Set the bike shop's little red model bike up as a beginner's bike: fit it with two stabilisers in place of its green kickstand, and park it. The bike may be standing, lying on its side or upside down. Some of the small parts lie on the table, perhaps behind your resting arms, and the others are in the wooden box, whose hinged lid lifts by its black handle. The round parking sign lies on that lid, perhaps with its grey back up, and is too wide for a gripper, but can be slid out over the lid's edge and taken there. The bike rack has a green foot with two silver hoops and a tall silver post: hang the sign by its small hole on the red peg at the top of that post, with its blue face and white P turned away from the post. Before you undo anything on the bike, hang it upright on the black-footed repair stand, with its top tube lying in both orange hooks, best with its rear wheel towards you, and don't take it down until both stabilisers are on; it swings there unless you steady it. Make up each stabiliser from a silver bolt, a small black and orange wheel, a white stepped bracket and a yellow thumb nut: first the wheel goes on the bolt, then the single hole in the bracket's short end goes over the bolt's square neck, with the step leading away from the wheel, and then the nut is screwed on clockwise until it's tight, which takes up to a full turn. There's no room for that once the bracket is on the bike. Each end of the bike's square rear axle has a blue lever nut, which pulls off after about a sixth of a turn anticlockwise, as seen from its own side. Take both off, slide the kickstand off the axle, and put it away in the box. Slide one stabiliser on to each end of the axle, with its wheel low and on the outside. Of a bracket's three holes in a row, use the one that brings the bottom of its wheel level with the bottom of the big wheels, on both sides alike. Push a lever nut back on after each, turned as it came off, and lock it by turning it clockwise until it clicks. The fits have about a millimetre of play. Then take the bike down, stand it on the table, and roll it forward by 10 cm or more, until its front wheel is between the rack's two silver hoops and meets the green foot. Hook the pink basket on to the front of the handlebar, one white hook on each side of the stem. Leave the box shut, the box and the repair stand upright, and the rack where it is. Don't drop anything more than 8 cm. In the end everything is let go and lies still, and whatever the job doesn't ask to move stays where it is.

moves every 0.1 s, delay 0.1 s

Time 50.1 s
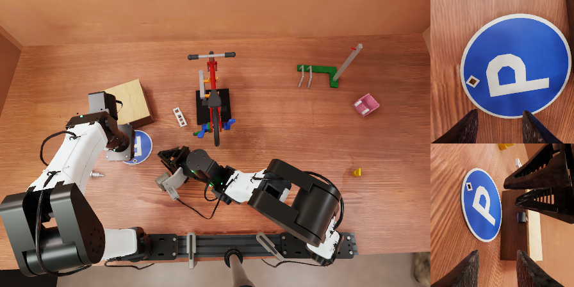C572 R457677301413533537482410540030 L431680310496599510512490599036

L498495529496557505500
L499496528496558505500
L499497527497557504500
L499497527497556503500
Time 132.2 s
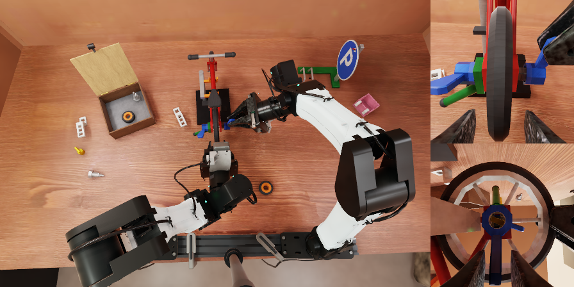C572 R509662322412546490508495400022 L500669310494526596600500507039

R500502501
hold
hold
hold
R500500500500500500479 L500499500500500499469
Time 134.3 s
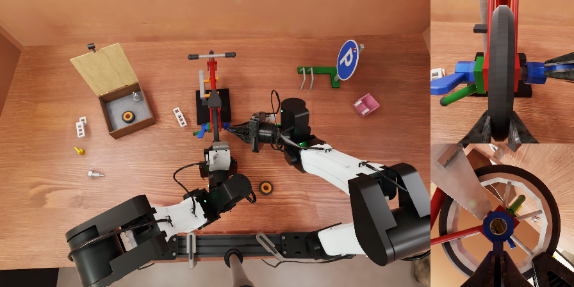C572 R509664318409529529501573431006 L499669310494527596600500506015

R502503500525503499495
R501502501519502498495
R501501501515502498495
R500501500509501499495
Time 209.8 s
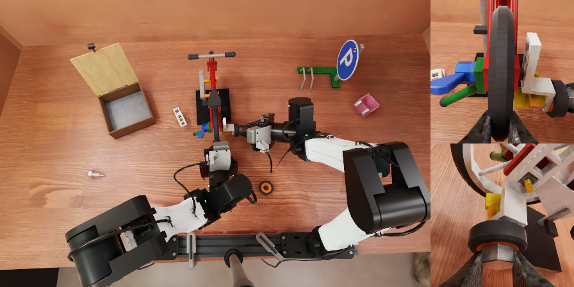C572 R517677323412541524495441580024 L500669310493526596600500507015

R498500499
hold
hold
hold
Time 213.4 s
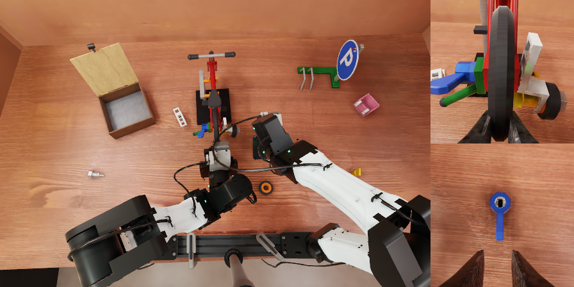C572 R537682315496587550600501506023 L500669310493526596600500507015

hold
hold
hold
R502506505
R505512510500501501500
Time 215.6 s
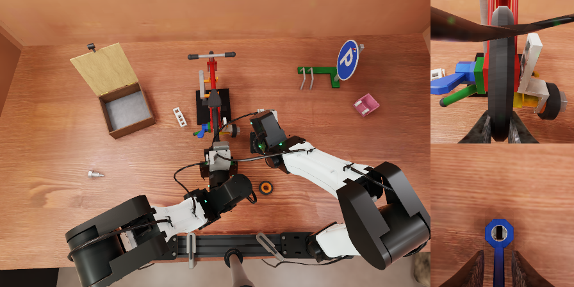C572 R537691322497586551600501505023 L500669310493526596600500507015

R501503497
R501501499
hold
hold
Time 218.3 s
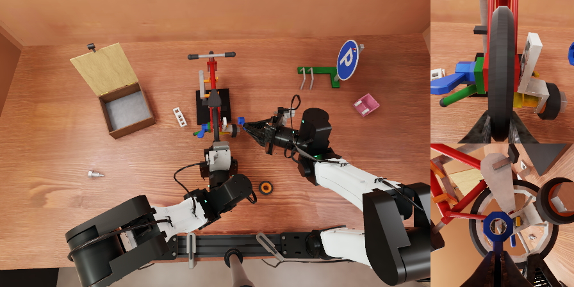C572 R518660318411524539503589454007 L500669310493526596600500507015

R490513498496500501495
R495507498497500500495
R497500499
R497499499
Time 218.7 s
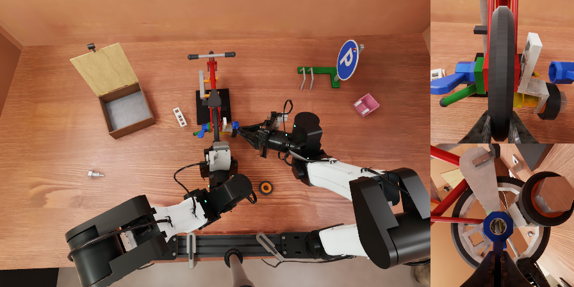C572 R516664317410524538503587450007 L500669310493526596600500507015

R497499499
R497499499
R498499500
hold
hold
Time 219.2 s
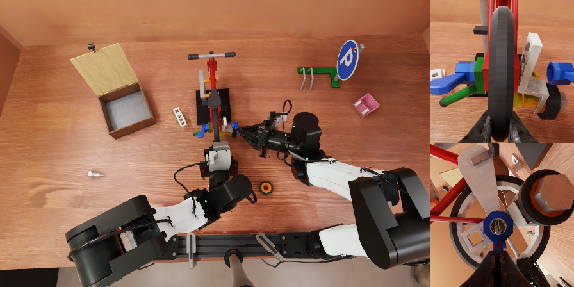C572 R515664317410524537503587450007 L500669310493526596600500507015

hold
R496500501500501500495
R494501501
R492502501
R491504501
R494504501
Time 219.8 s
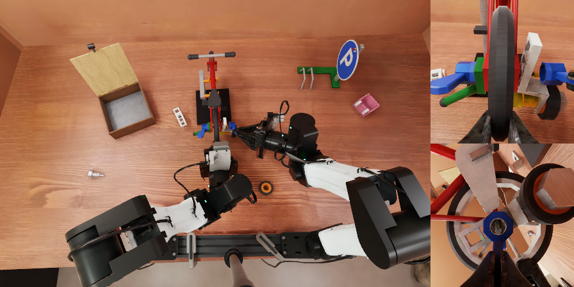C572 R512665317410524537503587450007 L500669310493526596600500507015

R498503501
R500501502
hold
hold
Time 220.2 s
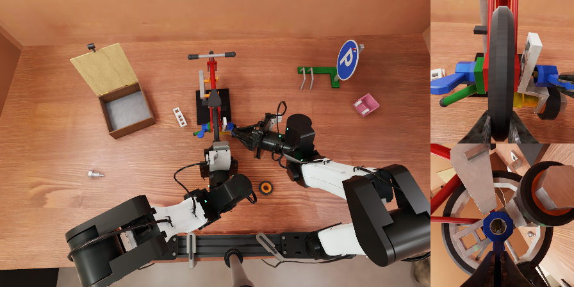C572 R512665317411524538503586450007 L500669310493526596600500507015

hold
R498501501
R496500500
R497500500
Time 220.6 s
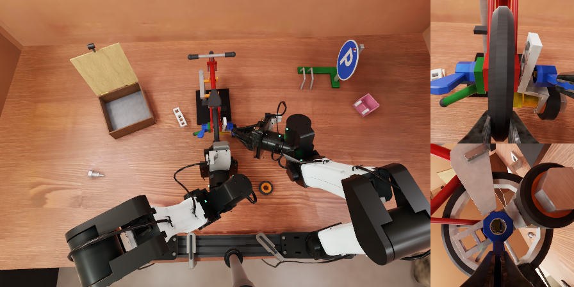C572 R511665317411524538502587450007 L500669310493526596600500507015

R498500500
hold
hold
R501499501
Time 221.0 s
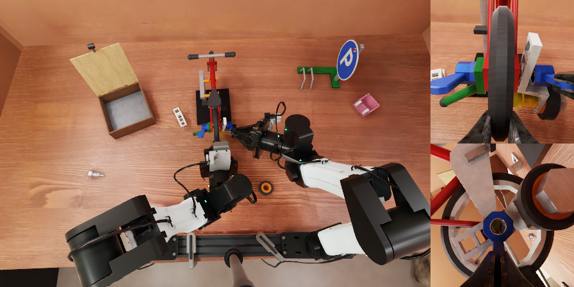C572 R511665317411525539502587450007 L500669310493526596600500507015

R503498502
R503497501
R502497501
R501497500
R501497500
R501497500
R501497501
R501497500
R500495501
R500495501
R500495501
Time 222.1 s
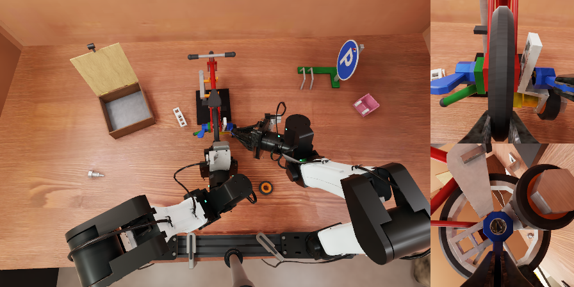C572 R511666317411525538503586449007 L500669310493526596600500507015

R500496501
R500496502
R500496502
R500496502
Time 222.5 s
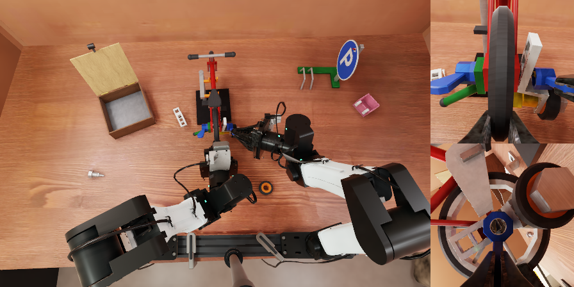C572 R511666317411525537503586449007 L500669310493526596600500507015

R502497500
R503497498502498501495
R507499499500499500495
R509502500499501500495
R506502501
R503502500
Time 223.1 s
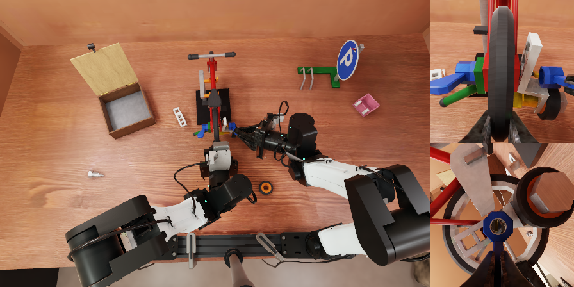C572 R513666317411525537503586449007 L500669310493526596600500507015

R501502499
R501502499
R501502499
R501502499
R501503498
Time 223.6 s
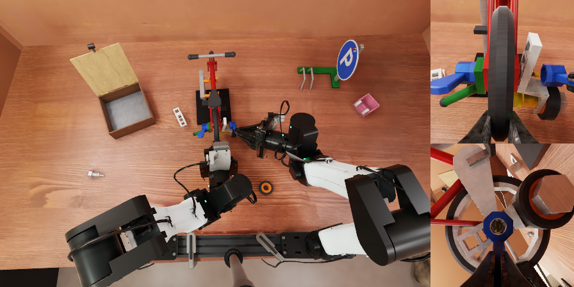C572 R514665317411524537502586449007 L500669310493526596600500507015

R501503498
R501504498
R501504498
R501504498
R501504498
R500503498
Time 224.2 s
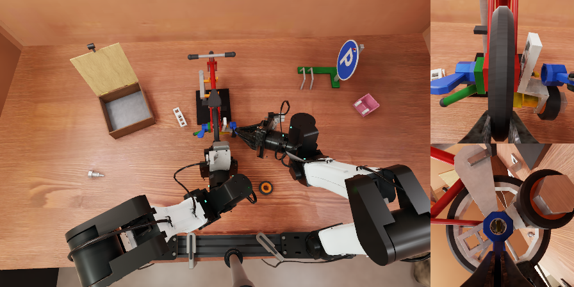C572 R514665317411524538502586450007 L500669310493526596600500507015

hold
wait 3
R495500500
R490499500501499500495
R491499501
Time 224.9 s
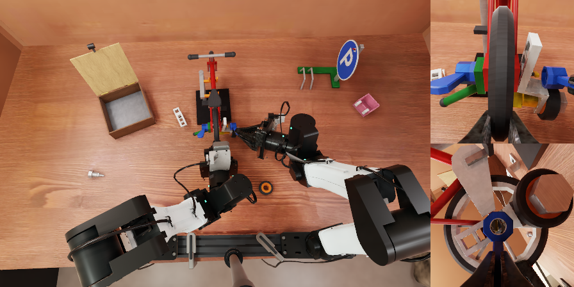C572 R514665317411524538502586450007 L500669310493526596600500507015

R493500501
R496500502
R497500503
R497500502
R497500502
R497500503
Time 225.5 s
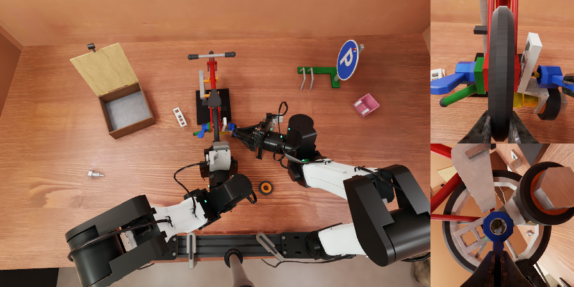C572 R512665316410524537503587451007 L500669310493526596600500507015

R498500503
R498500503
R499499503
R499498503
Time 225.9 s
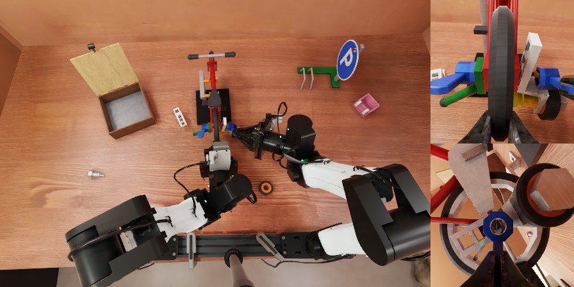C572 R512666316411525537503586450007 L500669310493526596600500507015

R499497502
R499498501
hold
R498500500
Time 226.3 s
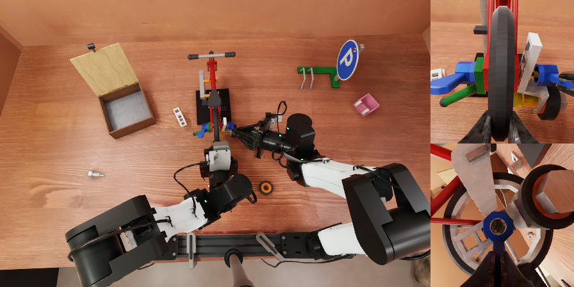C572 R512665317410524537503587450007 L500669310493526596600500507015

R496500500
R496500500
R498500501
hold
hold
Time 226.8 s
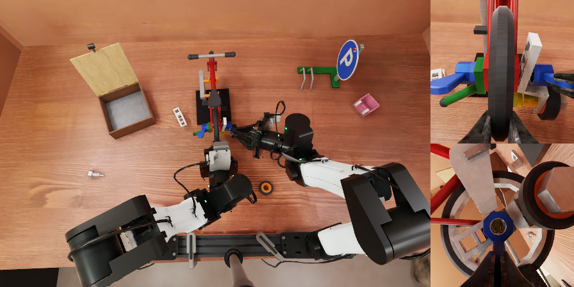C572 R511665317410524537503586450007 L500669310493526596600500507015

hold
R498500500
R496499500500501500495
R494499499
R494499498
R495499498
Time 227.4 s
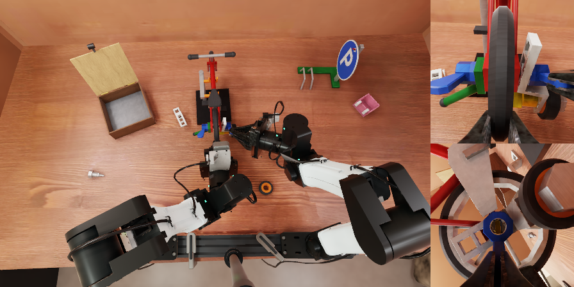C572 R510665317411525538502586449007 L500669310493526596600500507015

R496499497
R498499498
R498499498
R498499497
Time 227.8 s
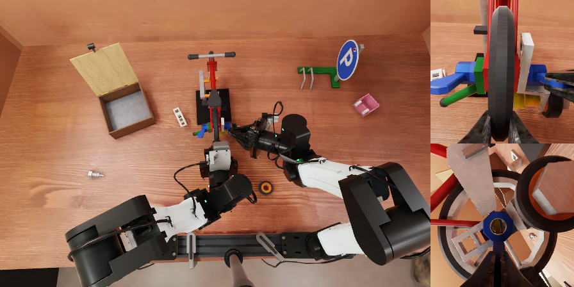C572 R509665317411525538502586449007 L499669310493526596600501507015

R498499497
R498499497
R498499498
R498499497
R498499497
R498499497
R498499497
R498499497
R502494500495499500495
R505490502488498501495
R505487504480498501495
R505486504475498502495
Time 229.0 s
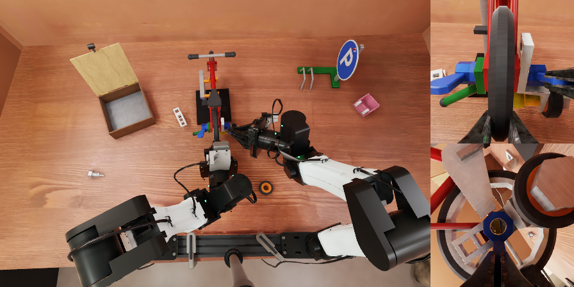C572 R509665317411531534504579439007 L499669310493526596600501507015

R504490504472499501495
R504494504470499501495
R504495505470499501495
R503495505470499502495
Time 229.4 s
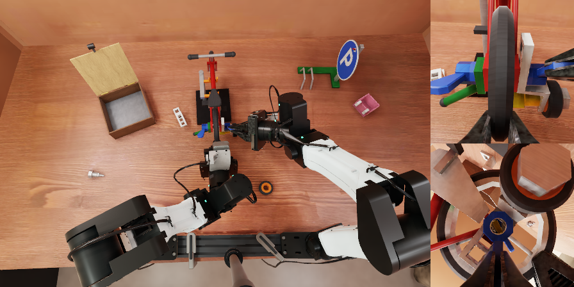C572 R509663319412542523506557418007 L500669310494526596600499507015

R503495506470499503495
R503495506470500503495
R502496505470500503495
R501496505470499502495
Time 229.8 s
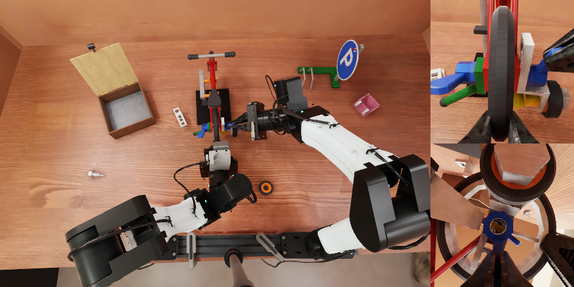C572 R509663320413549507507526404007 L500669310494526596600499507015

R501498504473499502495
R500499503477499502495
R501500503483500502495
R501500504488500502495
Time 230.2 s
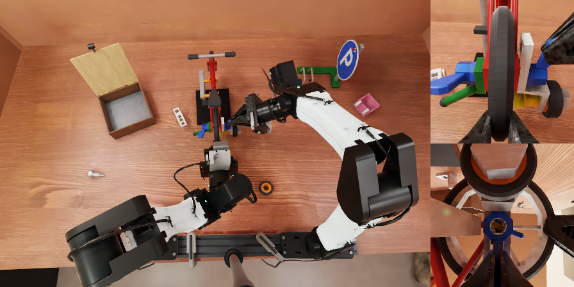C572 R509662322414551493508498400007 L500669310494526596600499507015

R501500502492500502495
R501500501495501503495
R502500501497501503495
R502500501497501503495
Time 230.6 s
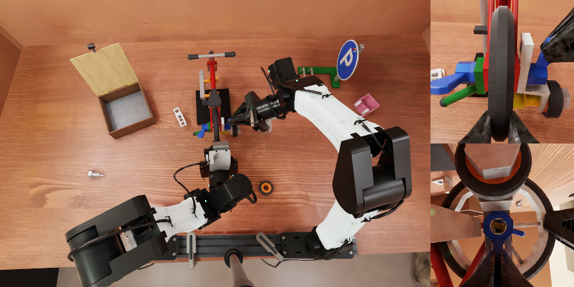C572 R509662322415551489508492401007 L500669310493526596600500507015

R502500501497500503495
R502500501497500502495
hold
hold
hold
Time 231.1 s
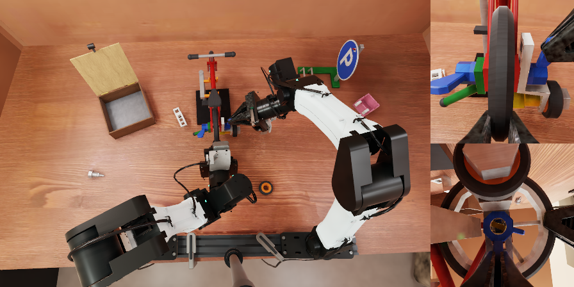C572 R509662322414549488508490401006 L500669310493526596600500507015

hold
hold
hold
R500500500500500500517
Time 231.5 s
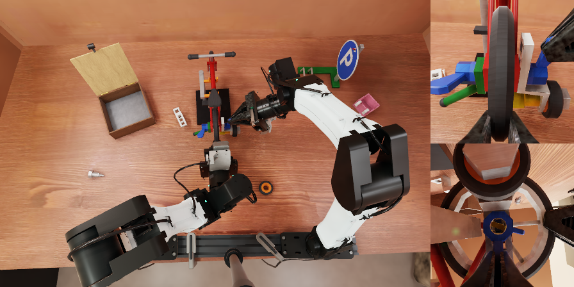C572 R509662323414549488508490401006 L500669310493526596600500507015

R500500500500500500517
R500500500500500500513
hold
R500498500
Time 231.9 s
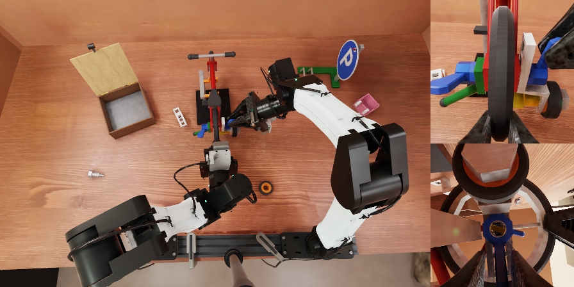C572 R509663322414549487508489401022 L500669310493526596600500507015

R500498500
R500498500 L500501500500500500535
R500498499 L500501500500500500535
L500501500500501500520
hold
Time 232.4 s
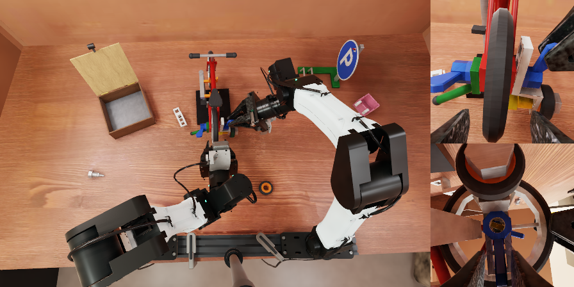C572 R509663322414549487508489401022 L500668310493526596600499507049

R512489501507499498500 L503492487501500496500
R524480503513497496500 L507483475503498492500
R532477502527493491518 L506466469504496487472
R534476503540489487518 L502453471505493484472
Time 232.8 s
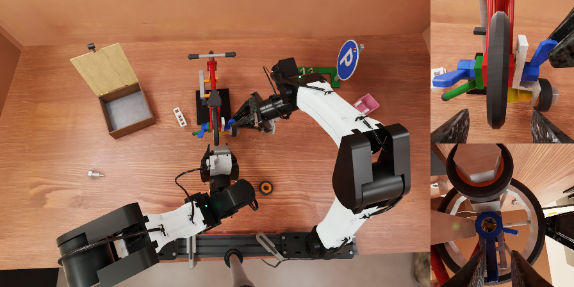C572 R513661322415551487509489401027 L501666305494526596600499506042

R527476499548484483509 L496432481506488478487
R521479496549482479500 L493418490508485474500
R518490489546481474500 L493412496508483472500
R515501483542481470500 L495416496507484474500
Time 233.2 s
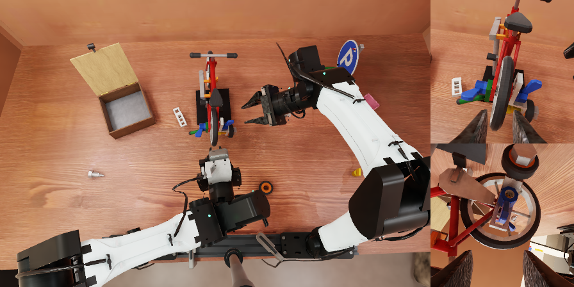C572 R520650322423564503523532408040 L498645298486526596598492517022

R509511476539481466500 L490427498501486470500
R508517474537482464500 L486436500496488466500
R506520470537484462500 L484484505488498460500
R505521470537485461500 L482527510482507455500
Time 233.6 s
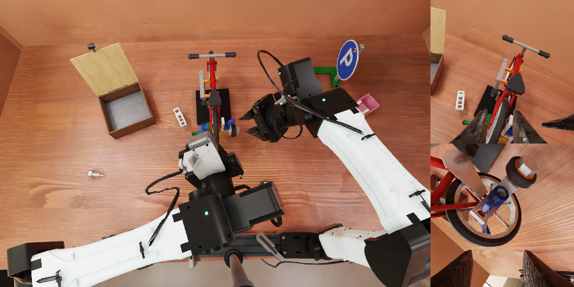C572 R518650312443580521557556439040 L494617298482531593586459530022

R506520469538488461500 L481565508479519456500
R509518471540490462500 L487587505477528462500
R513512475544492465500 L494595503478533463500
R515506480548494468500 L498593501479536461500
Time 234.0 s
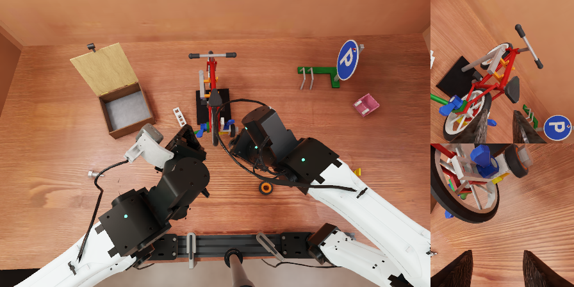C572 R512653297461581543582552477040 L479632305512539591551419529022

R514505488550496469500 L498589499480536457500
R511506495550498468500 L496587498480535453500
R503510509549503467500 L501580497481535451500
R496512519549507467500 L506578495480537450500
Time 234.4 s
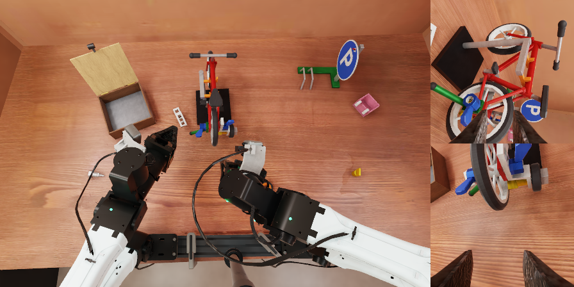C572 R505654291466558574592539511040 L470651314540533585522406526022

R498523525541513468500 L532556487482542458500
R505530524534516468500 L556531478485545466500
R512530518524515473500 L555509473491537477500
R515530510515512477500 L541505476493527485500
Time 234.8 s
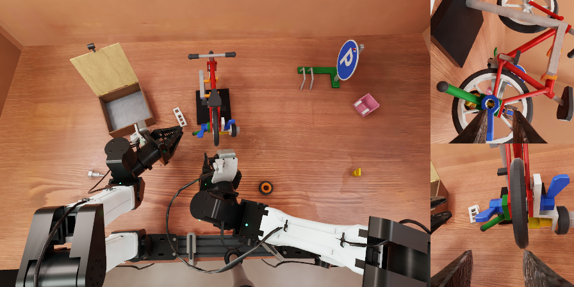C572 R497660298480534592597519514040 L476664317571521567500405530022

R518519504509509483500 L523503483495516492500
R517510501506506488500 L514503488496511495500
R515503499505505493500 L509503491497507497500
R514503498504504494500 L507503493497506498500
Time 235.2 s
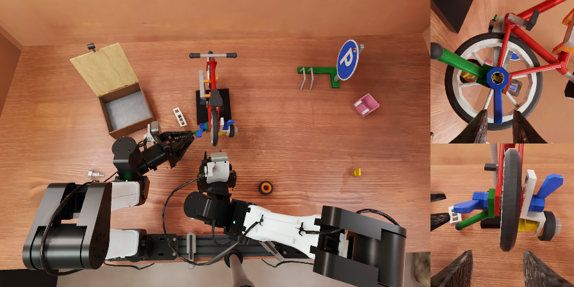C572 R497665300488529595599506510040 L482665313581516556496406533022

R514504498503504495500 L507504493497506498500
R513505498503504495500 L506503493498506499500
R511504498503503496500 L505503495498505499500
R507503499502502497500 L503501497499503499500
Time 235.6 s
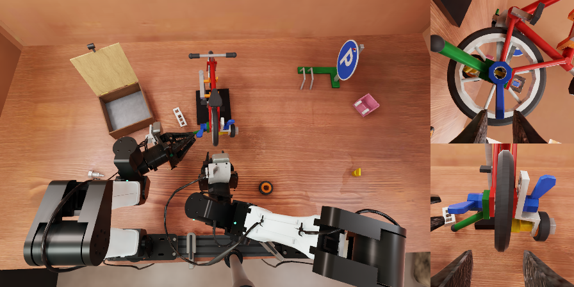C572 R500665300492526596600503508040 L484665312584516553496406535022

R505502500 L502502498
R502501500 L501501499
hold
hold
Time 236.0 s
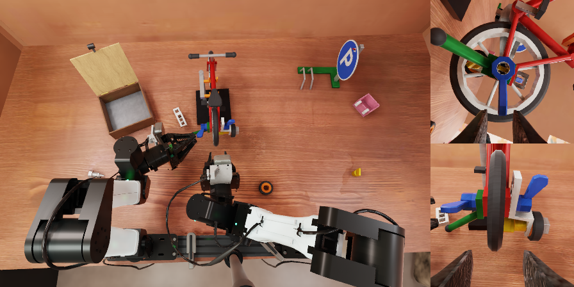C572 R501665300493525597600501507040 L484665312585516551496407536022

hold
hold
hold
hold
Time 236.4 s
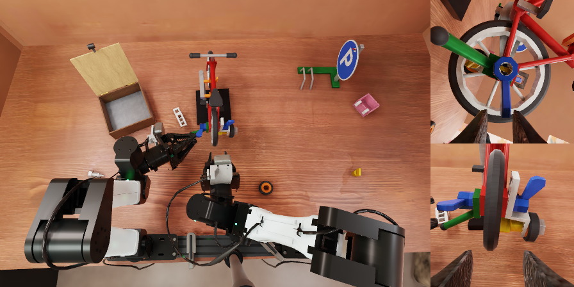C572 R501665300493525597600500507040 L484665312585516551496407536022

hold
hold
hold
hold
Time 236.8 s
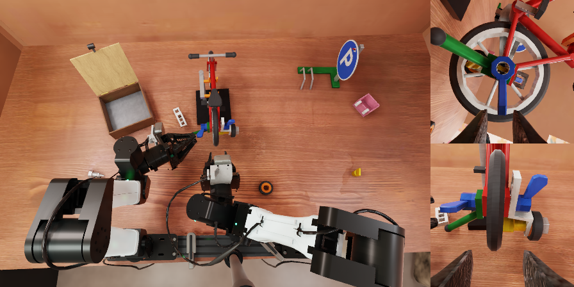C572 R501665300493525597600500507040 L484665312585516551496407536022

hold
hold
hold
hold
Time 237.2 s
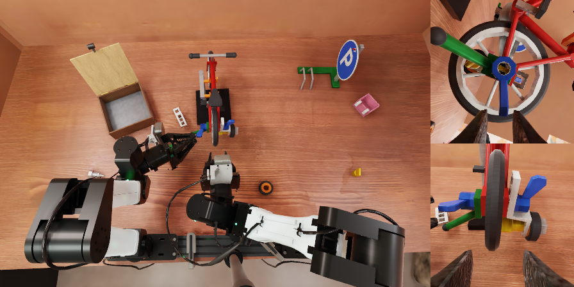C572 R501665300493525597600500507040 L484665312585516551496407536022

hold
hold
hold
hold
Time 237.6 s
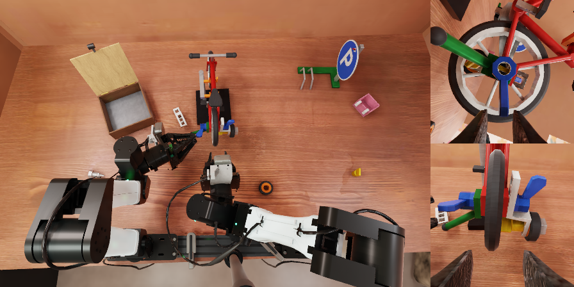C572 R501665300493525597600500507040 L484665312585516551496407536022

hold
hold
hold
hold
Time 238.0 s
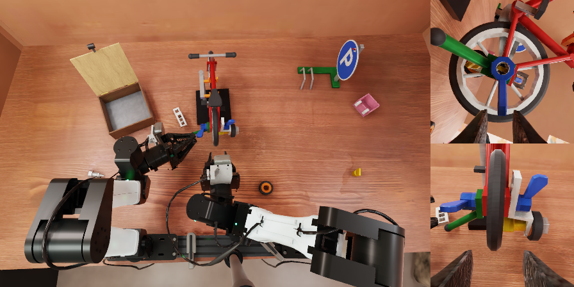C572 R501666300493526596600501507040 L484665312584516551496407536022

hold
hold
hold
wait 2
R500504510499500501500 L503503504500499501500
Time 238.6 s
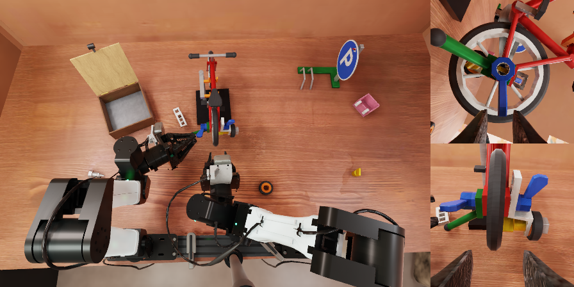C572 R501666300493526596600501507040 L484665312584516551496407536022

R500507521 L505505508499497502500
R499507526499500501500 L508506511499497503500
R499506526499500499500 L508506513499497503500
R497504519 L510505512499499502500
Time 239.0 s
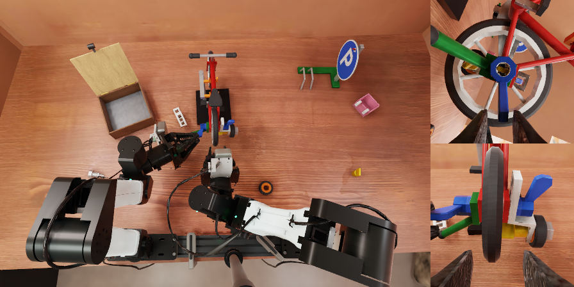C572 R501668306493526596600504506040 L487665313584516552497406534022

R495502514501500500500 L511505510499501502500
R495498510 L507505507
R496496507 L503505505
R496493507 L500506504
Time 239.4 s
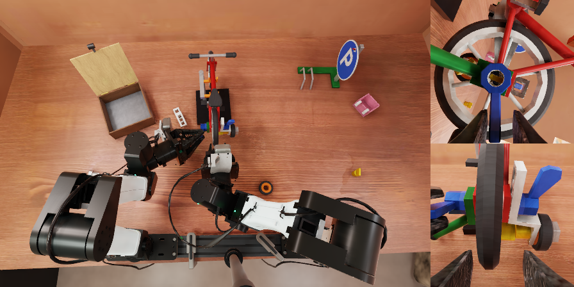C572 R501670308493527596600502507040 L490665315584517551498406534022

R496492506 L500506503
R496492506 L500506503
R496492506 L500506503
R496492505 L500504502
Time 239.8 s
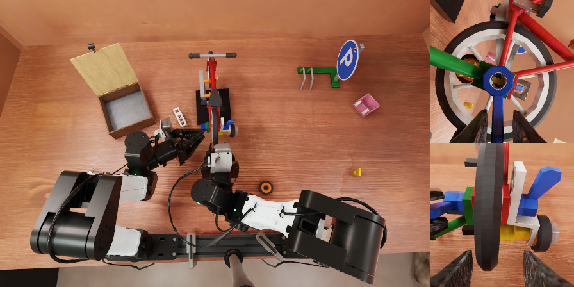C572 R501670309494526596600502506040 L490666315584518551499406535022

R495493504 L500502502
R496495503
R498497502
hold
